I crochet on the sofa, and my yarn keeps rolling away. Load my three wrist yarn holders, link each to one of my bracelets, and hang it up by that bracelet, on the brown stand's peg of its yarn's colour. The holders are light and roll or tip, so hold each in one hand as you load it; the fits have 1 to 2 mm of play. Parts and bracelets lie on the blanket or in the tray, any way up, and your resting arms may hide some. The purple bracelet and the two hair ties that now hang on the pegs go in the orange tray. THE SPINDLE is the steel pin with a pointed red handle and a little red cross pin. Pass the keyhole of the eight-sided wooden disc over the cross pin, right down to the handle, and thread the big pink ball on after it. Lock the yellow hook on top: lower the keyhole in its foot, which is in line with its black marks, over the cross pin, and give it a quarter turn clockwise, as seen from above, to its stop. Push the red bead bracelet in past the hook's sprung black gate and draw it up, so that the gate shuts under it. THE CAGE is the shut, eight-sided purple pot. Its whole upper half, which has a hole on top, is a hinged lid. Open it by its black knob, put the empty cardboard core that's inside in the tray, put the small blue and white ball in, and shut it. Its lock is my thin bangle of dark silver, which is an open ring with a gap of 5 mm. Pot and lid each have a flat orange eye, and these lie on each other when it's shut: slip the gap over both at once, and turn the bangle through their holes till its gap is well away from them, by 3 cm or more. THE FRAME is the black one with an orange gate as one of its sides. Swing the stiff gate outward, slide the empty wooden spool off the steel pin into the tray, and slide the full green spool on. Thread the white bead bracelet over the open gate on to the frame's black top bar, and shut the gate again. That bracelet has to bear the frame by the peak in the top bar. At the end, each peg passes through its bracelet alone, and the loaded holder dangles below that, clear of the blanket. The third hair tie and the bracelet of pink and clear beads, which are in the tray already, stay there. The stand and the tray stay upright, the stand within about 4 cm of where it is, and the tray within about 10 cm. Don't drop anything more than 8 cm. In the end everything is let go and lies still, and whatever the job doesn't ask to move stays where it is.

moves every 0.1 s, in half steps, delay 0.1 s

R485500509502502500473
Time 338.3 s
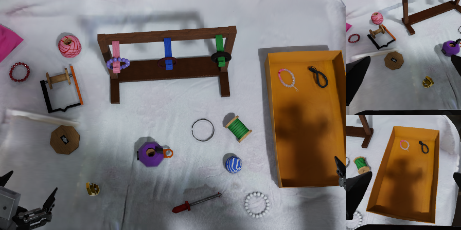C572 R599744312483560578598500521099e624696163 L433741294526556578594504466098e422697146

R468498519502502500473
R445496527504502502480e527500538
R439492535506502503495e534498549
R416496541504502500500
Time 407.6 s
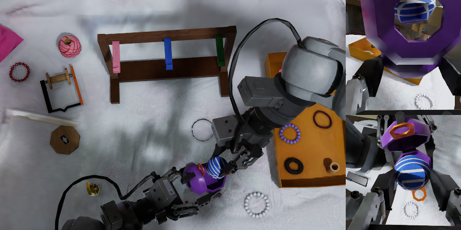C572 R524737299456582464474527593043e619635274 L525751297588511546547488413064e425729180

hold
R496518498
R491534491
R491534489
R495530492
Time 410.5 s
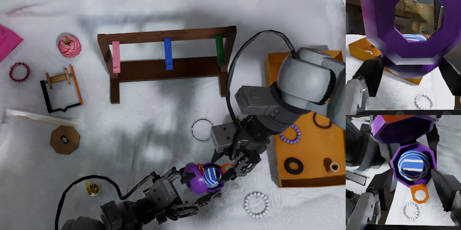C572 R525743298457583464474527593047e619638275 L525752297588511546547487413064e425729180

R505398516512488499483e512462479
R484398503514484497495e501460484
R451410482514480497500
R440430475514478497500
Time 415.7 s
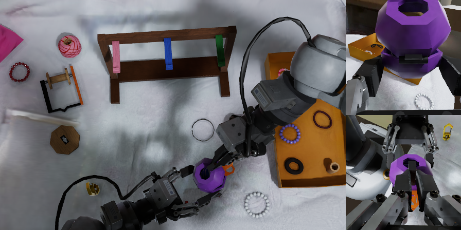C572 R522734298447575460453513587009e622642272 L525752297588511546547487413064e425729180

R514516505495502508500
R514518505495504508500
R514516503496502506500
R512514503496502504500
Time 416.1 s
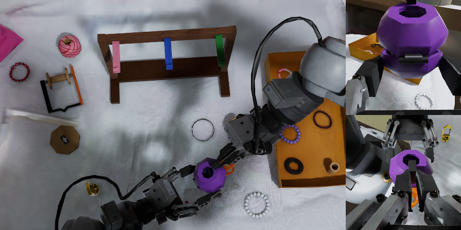C572 R524737299442571459453512587009e624645271 L525752297588512546547487413064e425729180

R512516503496502504500
R512516503496502506500
R510514501
R508508501e496496504
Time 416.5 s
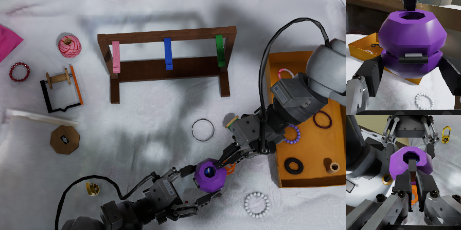C572 R526739300439568458453512587009e624647271 L525752297588512546547487413064e425729180

R504504500e496494504
R504504500
R504504500
R504504500
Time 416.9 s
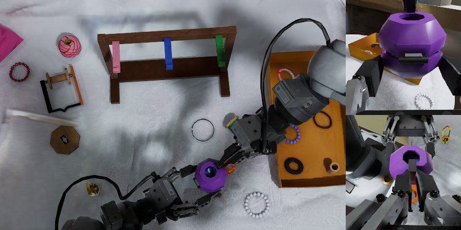C572 R526739300439567458453513588009e624647271 L525752297588511546547487413064e425729180

R502504500
R502504500
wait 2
R504506500
R506512501
R506512501
R506514501
R506514501
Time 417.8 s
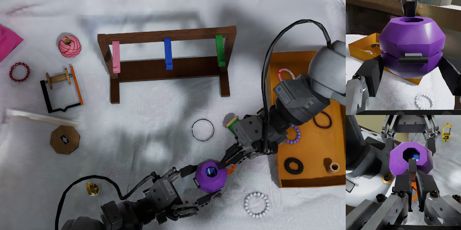C572 R527741300439567458453513588009e624648272 L525752297588511546547487413064e425729180

R506514501
R506514501
R508516501
R506514501
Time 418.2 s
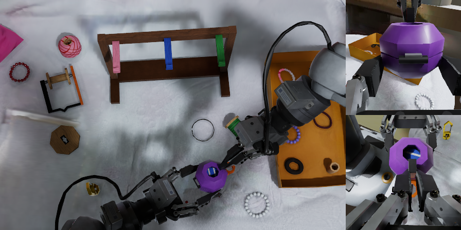C572 R528743301439567458453513587009e624649272 L525752297588511546547487413064e425729180

R504510500
R502504500
R504504498e496492504
R504504498
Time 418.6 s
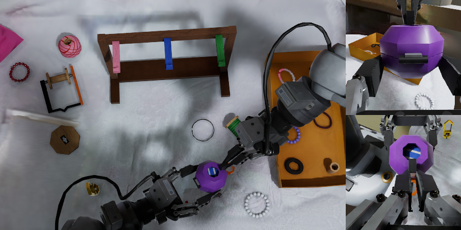C572 R528744301439567458453513587009e624649272 L525752297588512546547487413064e425729180

R504504498
R500500500
hold
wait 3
R500500500500500500516
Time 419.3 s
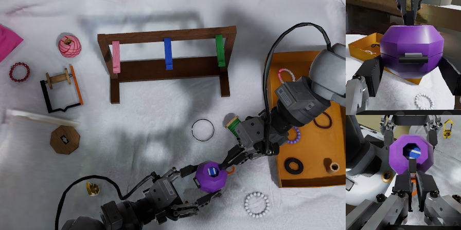C572 R528744301439567458453513587009e623648272 L525752297588512546547487413064e425729180

R500500500500500500516
R498498500500500502512
R498498502
R498496502
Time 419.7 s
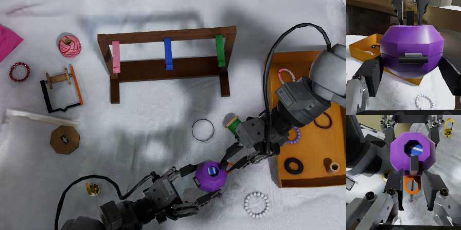C572 R529745300440568458453513587023e623648272 L525751298588511546547488413064e425729180

R496496502
R496496500
R517472515
R539448531
R538456551508498497540
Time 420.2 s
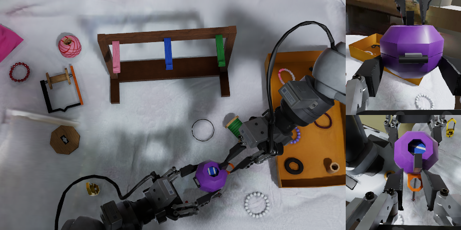C572 R532742301440567456453514587023e623647272 L525751297588511546547488413064e425729180

R527476555513496493540
R500520546517490485540
R482554549522486480530
R468568541522482478519 L530528499502500500490
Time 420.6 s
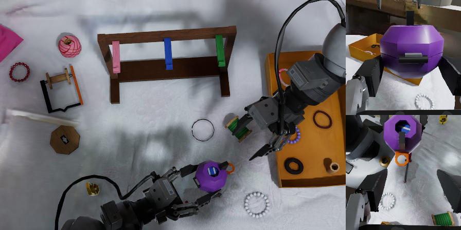C572 R536742311448576461450510586069e620644274 L525751297588511546547488413064e426730181

R472570542522484478509 L558556497504500498490
R473570540522484478500 L567566494504502496490
R473570540522484478500 L556564497
R471572540522484478500 L542550500502500500490e510514527
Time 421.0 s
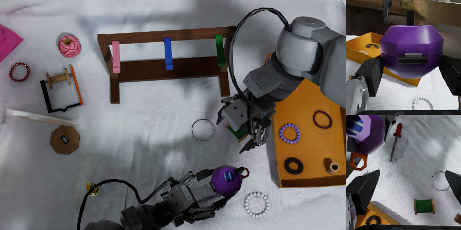C572 R532757320467589470441506580082e607644284 L535761297589509546546490412064e431733183

R471572540522484478500 L534536499502500498490e498510526
R471572540522484476500 L516520499
R473572540522486476500e432540526 L504508498
R473570538522486478500e438550521
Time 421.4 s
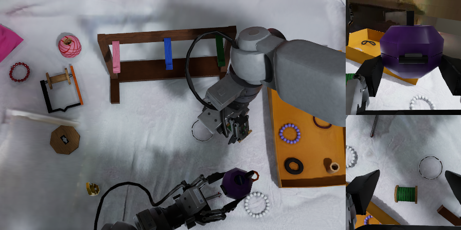C572 R528772329488598483433504574082e591648291 L541767297589508545546491412064e432735187

R467568535520486482500 Le481498512
R467558533517486483500 Le477498514
R475552530515488483500
R484542523513492487500e466548501
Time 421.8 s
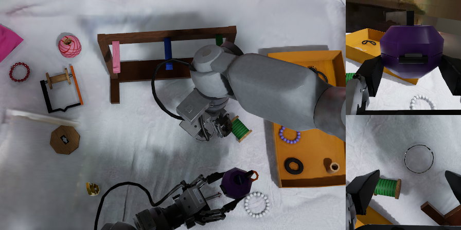C572 R523785336504600497426505568082e578656295 L541767297589508546546491412064e430734188

R485532517509494491500e482550498
R486518503
R486504501 Le491500507
R494498501 Le491500507
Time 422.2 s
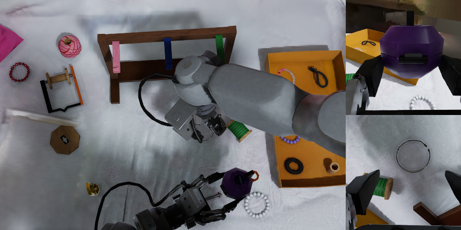C572 R522791339510599502424506565082e573663295 L541767297589508546546491412064e430734188

R494498499
R494498499
R492498499
R492498499
R492498497
R492498497
R492498497
R492498497
R492498497
R492498497
R494500497
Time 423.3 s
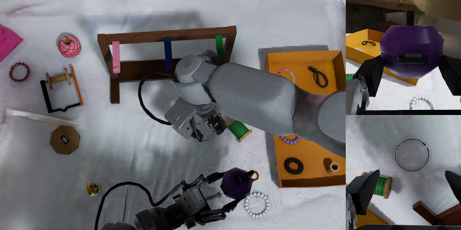C572 R521791339510599502425506565082e573663295 L541767297589508546546491412064e429734189

hold
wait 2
R500530500502498504500
R502554500503498506500
R510560497
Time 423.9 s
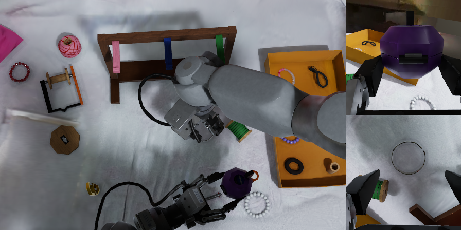C572 R520794339507600503424503564082e573665294 L541767297589508546546491412064e429734189

R510534501e513542489
R505524506e513542489
R500528502
R502530502
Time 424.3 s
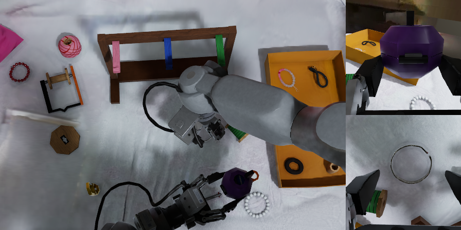C572 R521802339507600504423503564082e574673293 L541767297589508546546491412064e429734189

R504524504
R504518504e509528491
R506514504e513526491
R500514498
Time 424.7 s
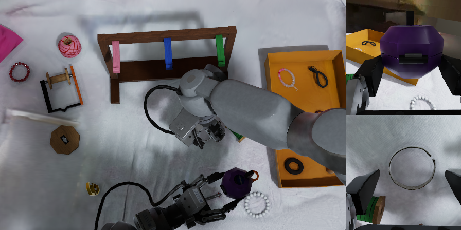C572 R522806339507600504423503564082e574678291 L541767297589508546546491412064e429734189

R502512502
R504514504
R502514504e507520493
R504508504502500502460e509518493
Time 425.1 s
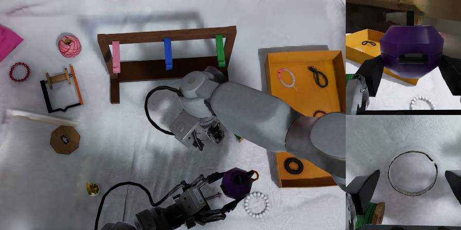C572 R522808339507600504423503564082e574681291 L541767297589508546546491412064e429734189

R500504500500500502460
R506504495498500500460
R511508491498500498460
R511508493498500498460
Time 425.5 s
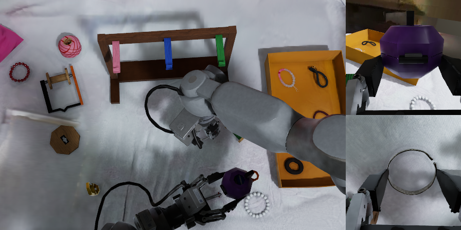C572 R521808341505600505423501564061e575682290 L541767297589508546546491412064e429734189

R511508493498500498460
R509508493
R509508493
R509508493
R509508493
R509508493
R509508493
R509508493
R509508493
R511492491
R513476489
R511456493
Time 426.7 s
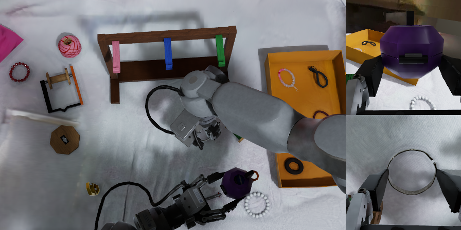C572 R522807339506600504423502564061e576681290 L541767297589508546546491412064e429734189

R504442498
R522422480e569466494
R541408461e598458486
R546406452504498504490
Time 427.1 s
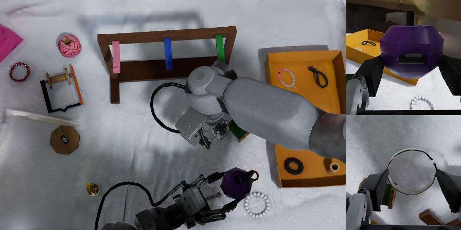C572 R527795336507600504424503565061e586674290 L541767297589508546546491412064e429734189

R538406453508496505490
R534422457519490510490
R527434466531486517490
R526444458533484517490
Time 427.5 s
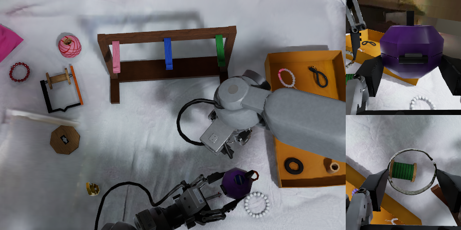C572 R536778330502599515422492562061e607664283 L541767297589508546546491412064e429734189

R526446458533484517490
R521444460533484517490
R528446458533486515490
R526446458535486515490e585496397
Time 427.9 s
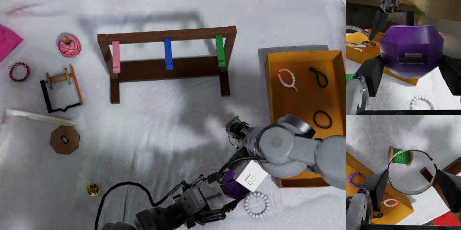C572 R542767325488591539419469549061e627659267 L541767297589508546546491412064e429734189

R528448458533488515490e580502386
R528452456533490515490
R528450458535488515490
R532456453533488513490
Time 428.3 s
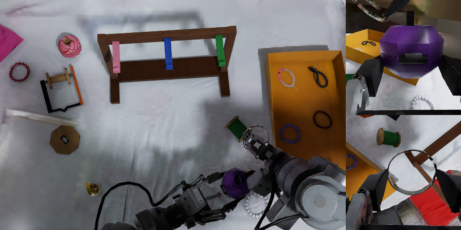C572 R548755319475576560419449530061e642658245 L541767297589508546546491412064e429734189

R536460453533490513490
R536480455533492513490
R538500457533494511490
R533532465533494509490
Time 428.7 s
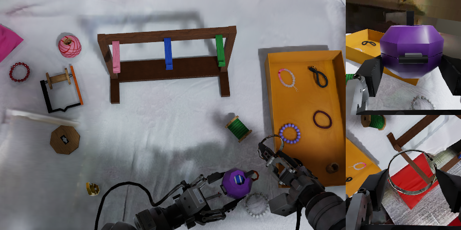C572 R554747312463554576423437508061e650657223 L541767297589508546546491412064e429734189

R530556474533494509490
R522574482534494507490e491588487
R517580487534496507490e484632426
R514568499537498509490e472654385
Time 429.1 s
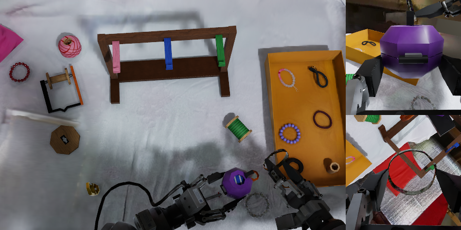C572 R557754307456534583428432490061e649665220 L541767297589508546546491412064e429734189

R522574500541500510490e459664374
R536576497538504507490e450648375
R549576492530506505490e448626383
R553560490516508499490e463574417
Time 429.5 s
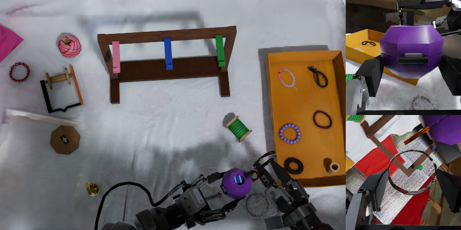C572 R553761308450513586434431472061e645685210 L541767297589508546546491412064e429734189

R542536498502508496490
R510500505
hold
hold
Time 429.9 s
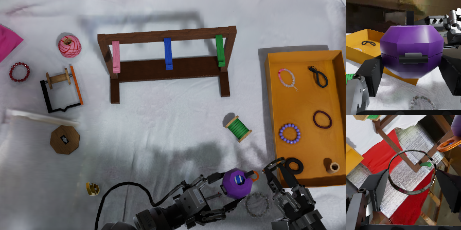C572 R559767307453510588432432472061e641693200 L541767296589508546546491412064e428734189

hold
R494502499
R490506499502500502490
R488508499504502504490e478532474
R492508497e479530466
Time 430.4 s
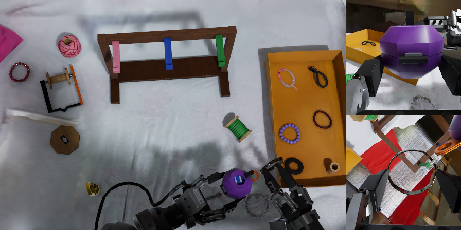C572 R557767307453508588433432471061e640694200 L541767297589508546546491412064e428734189

R500504500
R504500502
hold
hold
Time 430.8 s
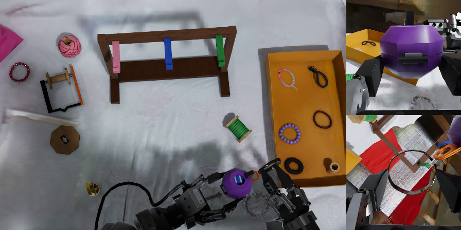C572 R557768307454507588433431471061e637698196 L541767297589508546546491412064e428734189

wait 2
R496500500
R490498497
R486498495e486514473
R485496493e483516464
R500500500
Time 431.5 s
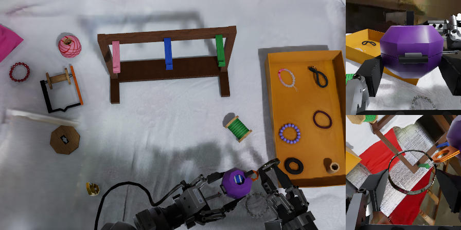C572 R556768307454508589433432471061e636699194 L540767297589508546546491412064e428734189

R500500500500500500490
R506500504
hold
hold
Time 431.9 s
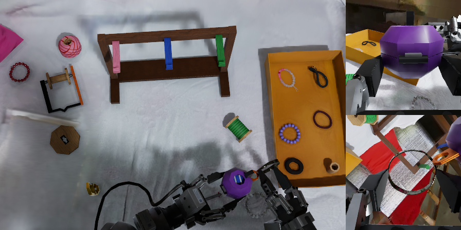C572 R556769307454508589432432471061e635700192 L540767297589508546546491412064e428734189

R504496504
R507494507
R507494507e490506477
R503494506e488508477
R504496502
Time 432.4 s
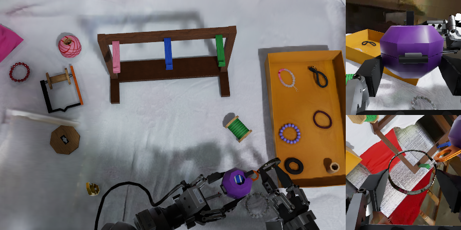C572 R556768307454508588432432471061e635700190 L541767297589508546546491412064e428734189

hold
hold
hold
R492498497
R488498495
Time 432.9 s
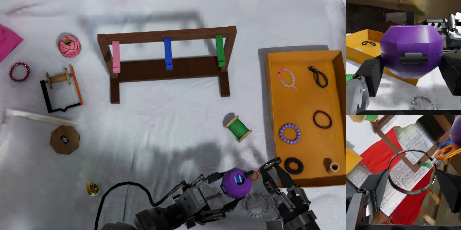C572 R557768308454508589432432471061e633701188 L541767297589508546546491412064e428734189

R487498493e482514472
R485498493e477516464
R500500500
R500500500500500500490
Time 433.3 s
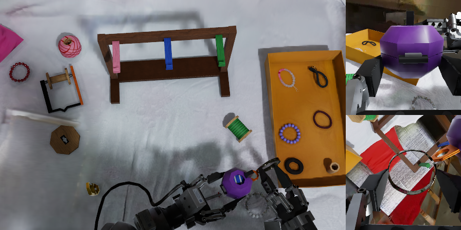C572 R556768308455508589432432472061e631703185 L540767297589508546546491412064e428734189

hold
hold
R502500500
R504500500
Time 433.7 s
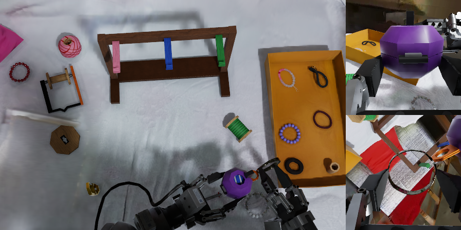C572 R556768307455508589432432472061e631703184 L540767297589508546546491412064e428734189

R504500500e489506485
R504502500e489506485
R504502502
hold
hold
